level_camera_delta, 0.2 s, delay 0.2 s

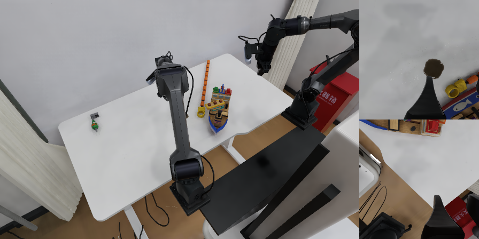R 354 626 815, 5 98 20, 9 -20 97, 38. L -48 778 817, 9 98 17, 59 -19 79, 60. Camera 932, 0 77 64, 100 0 0

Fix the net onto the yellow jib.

R500500500500500500499 L438519507508508503501
